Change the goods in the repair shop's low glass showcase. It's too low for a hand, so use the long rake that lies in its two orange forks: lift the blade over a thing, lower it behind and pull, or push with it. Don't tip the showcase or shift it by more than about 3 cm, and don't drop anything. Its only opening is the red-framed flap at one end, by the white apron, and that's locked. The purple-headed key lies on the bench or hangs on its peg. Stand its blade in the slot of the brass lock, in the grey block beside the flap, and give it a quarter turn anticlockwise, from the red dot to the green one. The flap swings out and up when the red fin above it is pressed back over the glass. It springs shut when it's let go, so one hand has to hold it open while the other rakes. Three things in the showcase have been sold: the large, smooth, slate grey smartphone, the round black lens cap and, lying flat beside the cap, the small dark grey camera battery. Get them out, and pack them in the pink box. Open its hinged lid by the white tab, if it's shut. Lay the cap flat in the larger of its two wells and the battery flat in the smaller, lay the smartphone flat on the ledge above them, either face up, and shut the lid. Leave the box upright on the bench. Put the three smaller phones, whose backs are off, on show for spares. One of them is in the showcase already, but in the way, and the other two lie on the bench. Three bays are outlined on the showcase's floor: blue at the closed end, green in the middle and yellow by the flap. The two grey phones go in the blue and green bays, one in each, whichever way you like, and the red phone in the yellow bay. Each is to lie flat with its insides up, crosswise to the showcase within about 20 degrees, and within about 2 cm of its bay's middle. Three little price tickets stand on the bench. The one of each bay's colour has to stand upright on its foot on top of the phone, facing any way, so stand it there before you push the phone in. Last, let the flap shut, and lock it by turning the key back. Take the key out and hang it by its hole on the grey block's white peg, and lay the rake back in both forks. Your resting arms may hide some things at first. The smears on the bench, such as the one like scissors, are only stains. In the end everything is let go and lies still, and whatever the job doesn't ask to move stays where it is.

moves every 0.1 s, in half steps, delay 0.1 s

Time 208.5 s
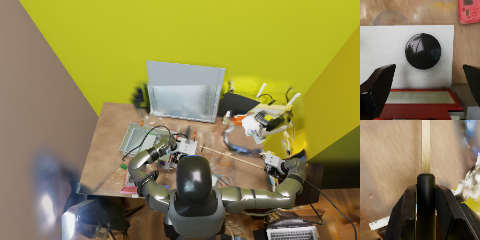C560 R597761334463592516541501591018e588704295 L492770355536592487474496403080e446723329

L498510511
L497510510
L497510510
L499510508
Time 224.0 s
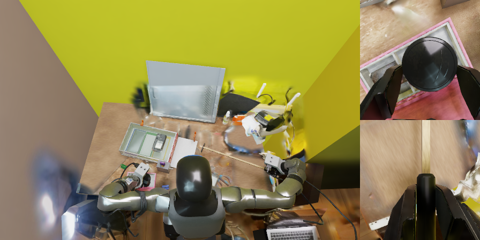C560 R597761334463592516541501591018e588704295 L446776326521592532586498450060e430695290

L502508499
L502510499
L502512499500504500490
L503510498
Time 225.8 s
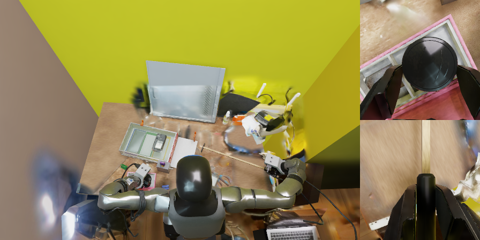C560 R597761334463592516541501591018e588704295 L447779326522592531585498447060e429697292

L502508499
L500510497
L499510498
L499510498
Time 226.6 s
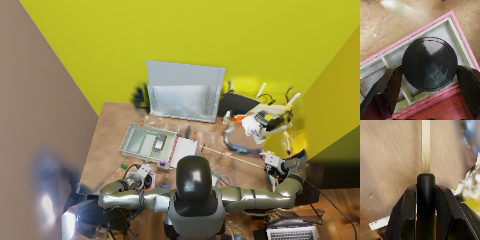C560 R597761334463592516541501591018e588704295 L447782326522592531585497448060e428700293

L499508498
L500506500
L500508500
L499508498
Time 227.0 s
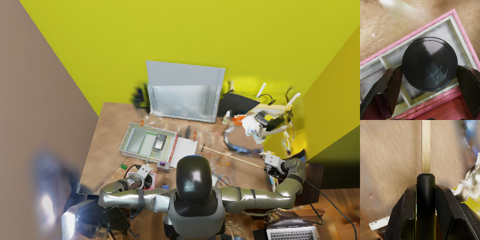C560 R597761334463592516541501591018e588704295 L447783326522592531585497448060e428701294

L498508497
L500500500500500500490
hold
L500498497
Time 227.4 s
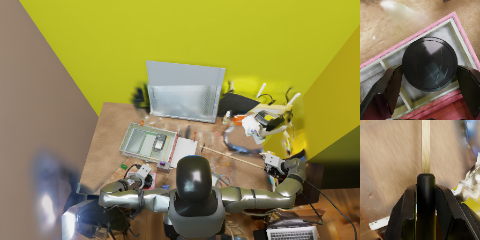C560 R597761334463592516541501591018e588704295 L447783327523592532585497448060e428701294

hold
L499498498500500500514
L500498500500500500506
hold
hold
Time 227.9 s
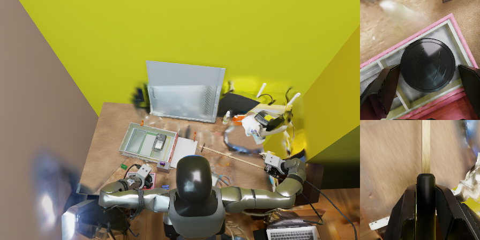C560 R597761334463592516541501591018e588704295 L448783327523592532585497447067e428701294

hold
hold
L499478498
L500460500
L503446500
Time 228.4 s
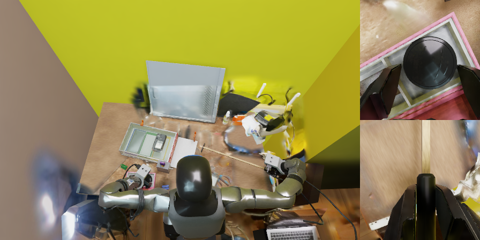C560 R597761334463592516541501591018e588704295 L446781327521592533585499448066e429699293

L509448498496500498500
L506466498
L509486498
L507498500
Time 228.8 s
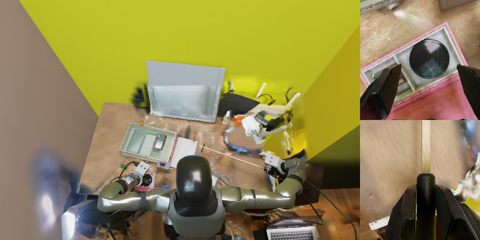C560 R597761334463592516541501591018e588704295 L446773327521592532585499448066e431693289

hold
hold
hold
L508492507502502496460
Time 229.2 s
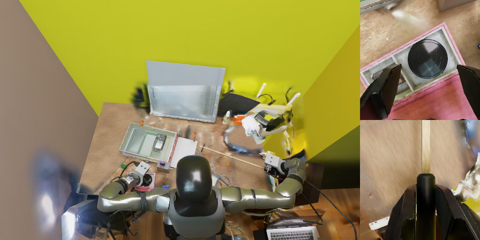C560 R597761334463592516541501591018e588704295 L447773327521593531585498448066e431693289

L514482512503502498460
L516476515503502498460
L518474514503502498468
L517474512503502498480
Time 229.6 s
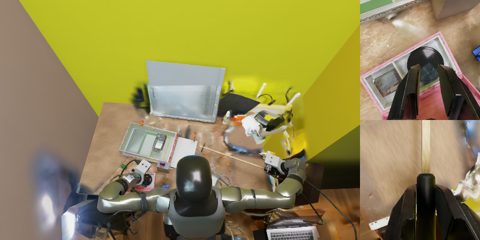C560 R597761334463592516541501591018e588704295 L449770329523592533584498447012e431693289

L518474514502502496500
L518474514502502496500
L514480512
L514480512503502498500
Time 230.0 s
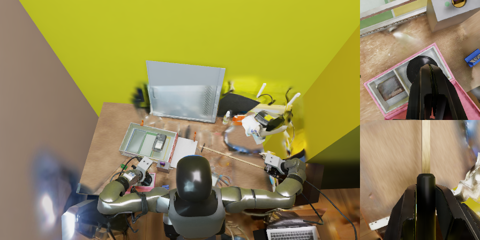C560 R597761334463592516541501591018e588704295 L452766331525591534584497446000e432692288

L516478515
L519476516505504496500
L519476516505504496500
L518476517
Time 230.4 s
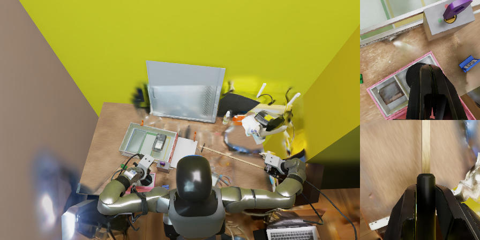C560 R597761334463592516541501591018e588704295 L455762334527590535583497444000e432691288

L519474518503502498500
L519474518503502498500
L515478514
L518484517503502498500
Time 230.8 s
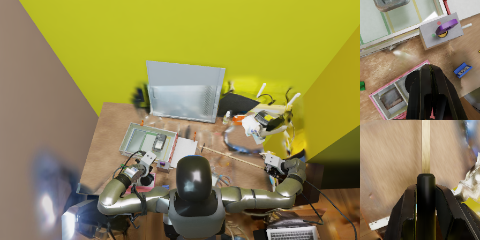C560 R597761334463592516541501591018e588704295 L458758336529588536582497443000e431692288

L520488520505504496500
L524488525506504495500
L520486527508502497500
L523486528508502497500
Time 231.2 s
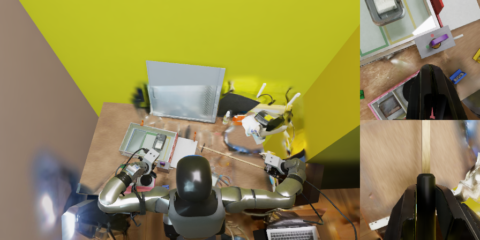C560 R597761334463592516541501591018e588704295 L462756339532587537580496440000e430694290

L520486527508502497500
L520486527508502497500
Re499490506 L514488522
Re499490506 L517492522505500496500
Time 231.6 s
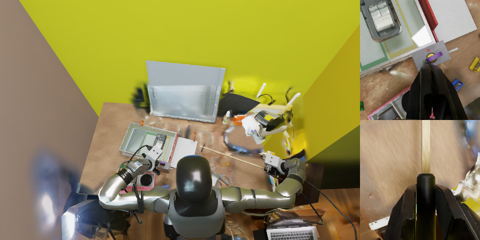C560 R597761335463592516541501591018e588704295 L466754342535585539579496438000e429697294

L519494526505500496500
R500502497 L522494529508502497500
L520494530508502497500
L520494530508502497500
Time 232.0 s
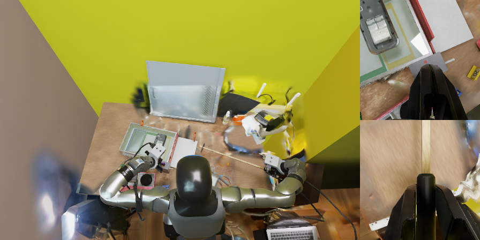C560 R597761334463591516541501591018e588703296 L470754345537584540578495437000e428700297

L523494530508502497500
L522494529508502497500
L516494525508500497500
L516498525508500497500
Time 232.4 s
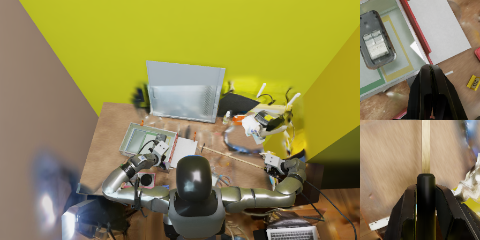C560 R597761334463591516541501591018e588703296 L474754349540582541576495435000e428705303

L520500527508500497500
L524502529509502496500
L520504530509502498500
L520504533509502498500
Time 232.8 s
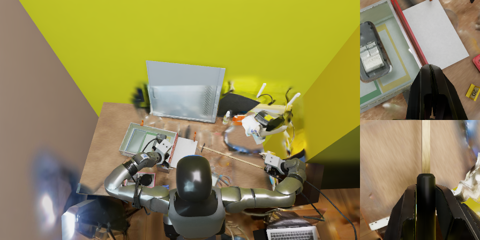C560 R597761334463591516541501591018e588702296 L479755352543580542575495434000e429708307

L522502533509502496500
L521504532510502497500e510510523
L516500528509500498500
L519504526508502497500
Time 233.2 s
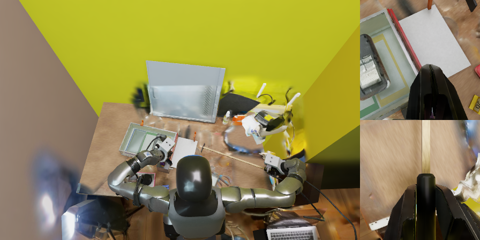C560 R597761334463591516541501591018e588702296 L483757356546577544573495432000e431712311

L519508526508502497500
L522506529509502496500
L522506529509502496500
L523506530509502496500
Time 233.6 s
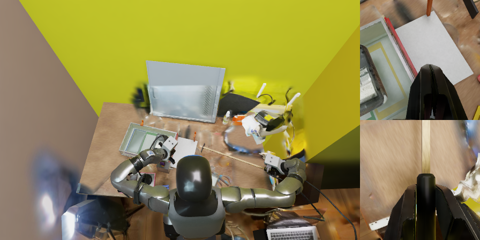C560 R597761334463591516541501591018e588702296 L486759359548576545572496431000e432714315

L523506530509502496500
L523506530510502497500
L519504526509502498500
L506508521506502498500
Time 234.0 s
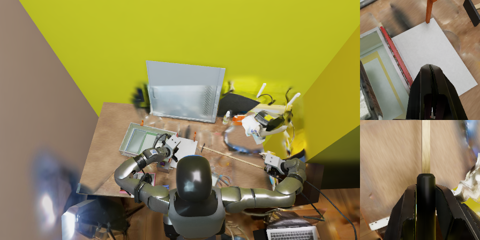C560 R597761334463591516541501591018e588702296 L490762363550573546571496430000e435718318

L494514515
L490518513506500498500
L492514513507500500500
R491504504500498500490 L488504517507500500500
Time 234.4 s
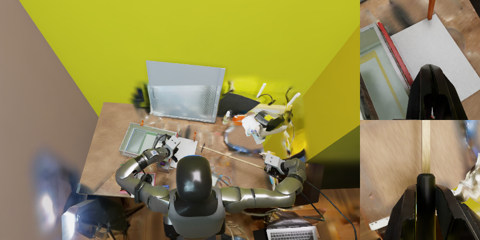C560 R597761334463591516541501591018e588702296 L489766364550573546571496430000e435719318

R479506508500496500490 L485496516506500498500
R471508512499494498490 L479494516
R471510512499492498490 L476496515
R471512512497492500490 L475496514
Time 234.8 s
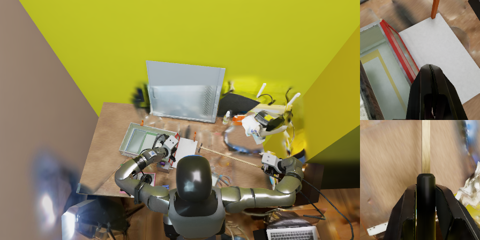C560 R594761336463591515539500592018e588701296 L487767365551572546570495429000e434719316

R470512513500494500490 L475496514
R472512509498494501490 L478496514e496504491
R473510508 L482496513e498506494
R476508511499494498490 L488494514
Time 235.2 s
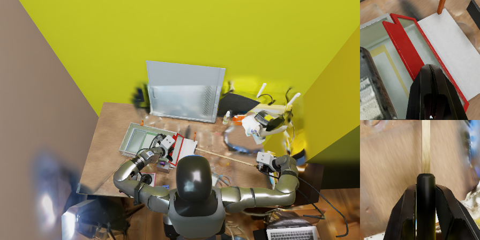C560 R589763338462591514535501594018e588701297 L483768366551572546571495429000e433719315

R476510508 L491492514507500502500
R477508510500494500490 L490492513507500502500
R480508507 L490492513
R482508506500496500490 L490492513
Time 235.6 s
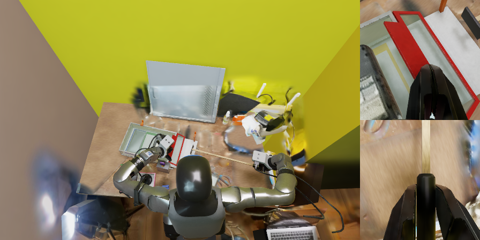C560 R585764340461591512533501594018e588701298 L482768366552572546570495429000e433720314

R483506508 L491494512
R483506508502496499490 L491494512
R485506506 L493494510
R485504506500496500490 L493494510
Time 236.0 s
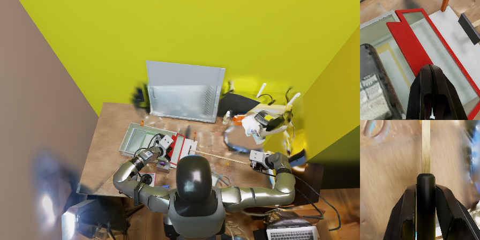C560 R583765341462592512532501595018e588702298 L481768366552572546570496429000e433720314

R486504508 L493494510
R488504507500496500490 L493494510
R490504503 L493494510
R491504504 L494494509
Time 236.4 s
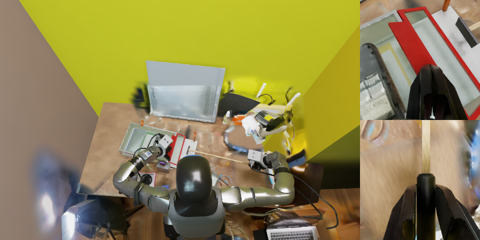C560 R581765342462592511530501595018e588703298 L480769367552572547570496429000e433720314

R492502503 L492496509
R495500504 L492500509
L490502510
L490502510
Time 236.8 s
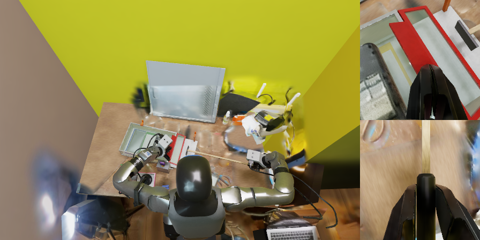C560 R580766342462592511530501595018e588703298 L480769367552571547570496429000e433720314

L490504510
L492506509
L493506508
L493504508
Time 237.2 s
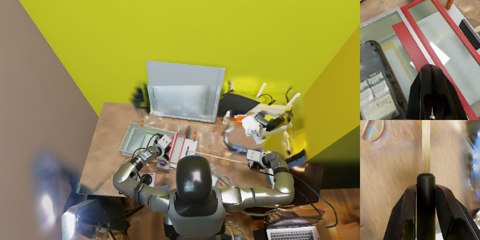C560 R580766342462592511529501596018e588703298 L479770368552571547570496429000e433720314

L494504505
L494504502
L494504502
L494504502
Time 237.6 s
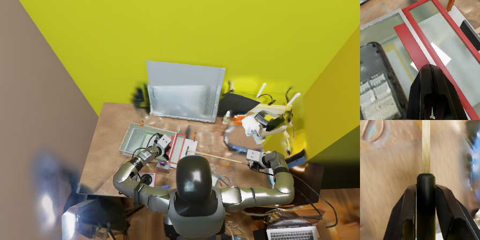C560 R580766342462592511529501596018e588704298 L479770368552571548570496429000e433720314

L494504502
L494504502
L494504502
L496504501
R477510510501498502490 L496504501
R454518519500496503490 L496504501
R440524523501496504490 L496504501
R442528519498496504490 L496504501
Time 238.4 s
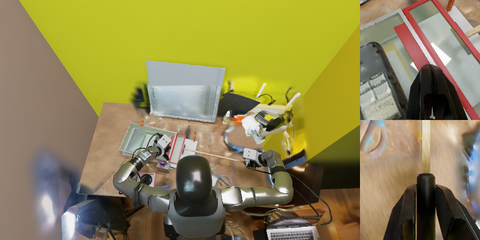C560 R574767346459591512528500596018e588706300 L479770368552571548570497429000e433720314

R442526516 L494504502
R439526519498498504490 L494504502
R439522516 L496504501
R437522513500498503490 L496504501
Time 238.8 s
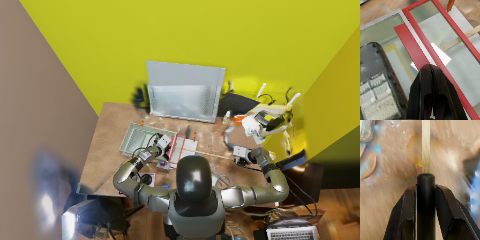C560 R563771350456589512526500597018e587713303 L479770368552571548570497429000e433720314

R436522511501498504490 L496504501
R433522511500498507490 L496504501
R432518513500500507490 L496504501
R434514515 L494504502
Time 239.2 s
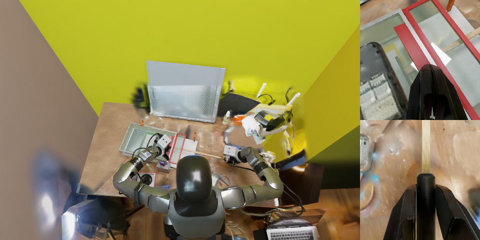C560 R551774353452587512526501597018e585719307 L479770368552570548570497429000e433720314

R432512513500500503490 L496504501
R432510513501498504490 L496504501
R431510512 L496504501
R431510515502498503490 L496504501
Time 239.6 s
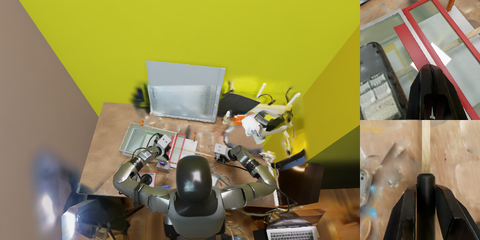C560 R539776356449585512526502597018e581725312 L479770368552571548570497429000e433720314

R435508514e465534526 L496504501
R443508511501498502490e468532521 L496504501
R457502513 L496504501
R473498510 L496504501
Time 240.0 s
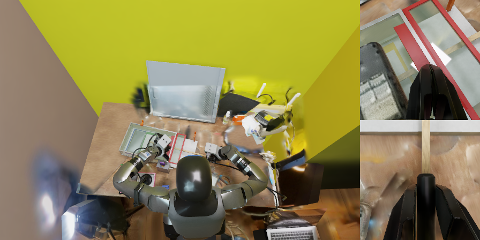C560 R527778358447584512526502597018e575730316 L479770368552570548570497429000e433720314

R478502507503500500490 L496504501
R476502505 L496504501
R473500508 L496504501
R478498507 L496504501
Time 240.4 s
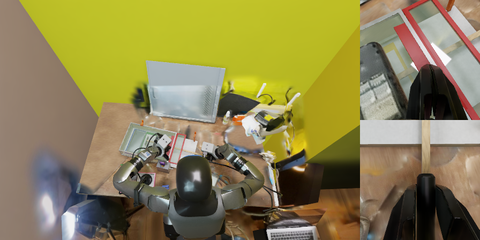C560 R524778359447584513526502596018e573732318 L479770368552570548570497429000e433720314

R478500504501496502490 L496504501
R478500504 L496504501
R479498506 L496504501
R481496504 L496504501
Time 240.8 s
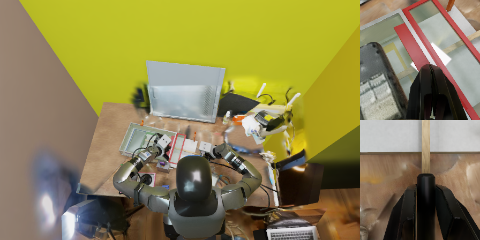C560 R521779360446584512526503597018e571733320 L479770368552570548570497429000e433720314

R487498502 L496504501
R490498500 L496504501
R491496502 L494504502
R491496502 L496504501
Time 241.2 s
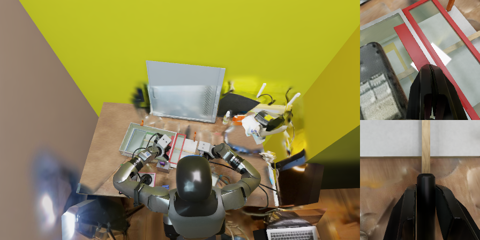C560 R520779360447584512526502597018e570733321 L479770368552570548570497429000e433720314

R491496502 L496504501
R493496500 L496504501
R493496500 L496504501
R493496500 L496504501
R491496502 L496504501
R493496500 L496504501
R493496500 L496504501
R493496500 L496504501
R493496500 L496504501
R493496500 L496504501
R493496500 L496504501
R493496500 L496504501
R494496502 L496504501
R496496501 L496504501
L494504502
L496504501
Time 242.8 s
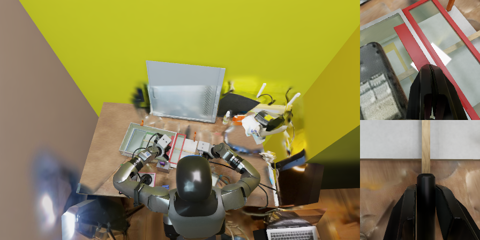C560 R519778361446583513525502597018e569733321 L479770368552570548570497429000e433720314

L496504501
R487500502 L496504501
R475500506 L496504501
R469500508 L494504502
R469502508501502502490 L496504501
R470502510 L496504501
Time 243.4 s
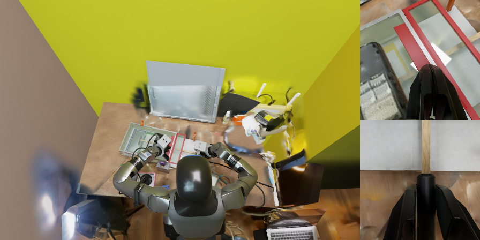C560 R514778361446583512524501597018e566734323 L479770368552570548570497429000e433720314

R468502511 L496504501
R468500511 L496504501
R467500510 L496504501
R467500510 L496504501
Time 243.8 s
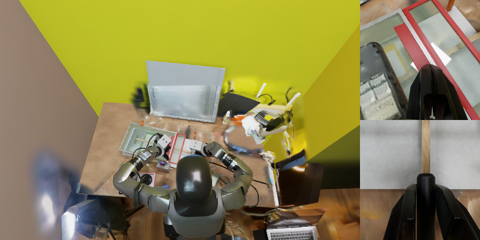C560 R508778363445583513525501597018e562735325 L479770368552570548570497429000e433720314

R467502510 L496504501
R472502509 L496504501
R476502508 L496504501
R480502507 L496504501
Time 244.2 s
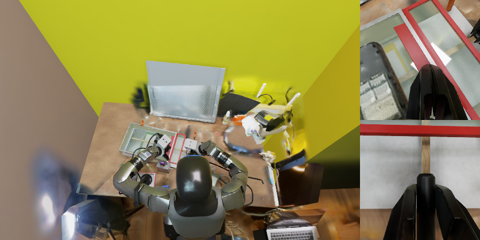C560 R502778364445583513525501597018e557736328 L479770368552570548570497429000e433720314

R489502506 L494504502
R491502504 L496504501
R490502503 L496504501
R485502504 L496504501
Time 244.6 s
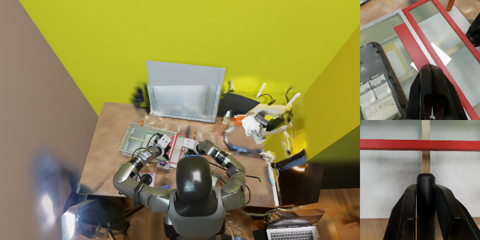C560 R500778365445583513525501597018e555736329 L479770368552570548570497429000e433720314

R485502504 L496504501
R491502504 L496504501
R495502504 L496504501
L496504501
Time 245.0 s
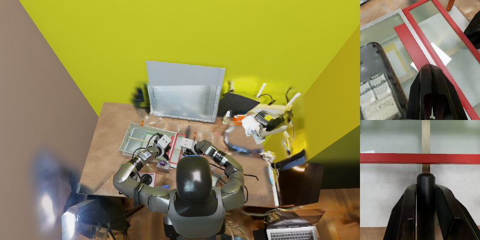C560 R498778365445583513525501597018e553736329 L479770368552570548570497429000e433720314

L496504501
L496504501
L496504501
L496504501
L496504501
L496504501
R498502501496500491490 L496504501
R498504504493500480490 L496504501
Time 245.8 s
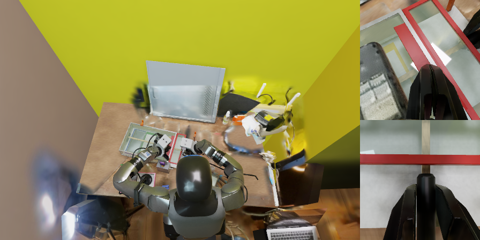C560 R497778366446583513525501597018e552735330 L479770368552570548570497429000e433720314

R502506503494500482490 L496504501
R508510497494502489490 L496504501
R509508496496502495490 L496504501
R505504496 L496504501
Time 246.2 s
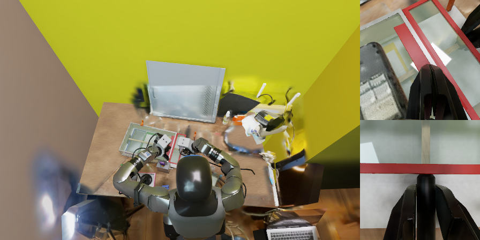C560 R497779367452587512525501597018e548733332 L479770368552570548570497429000e433720314

R505504496 L496504501
R505504496 L496504501
R505504496 L496504501
R505504496 L496504501
R503502498 L496504501
R504502499 L496504501
L496504501
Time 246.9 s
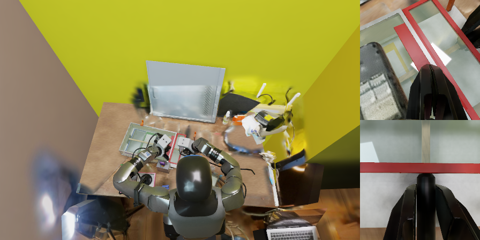C560 R497779366453588511525501597018e548733332 L479770368552570548570497429000e433720314

L496504501
L496504501
R512502499 L496504501
R519502496500500497490 L496504501
R524502495 L496504501
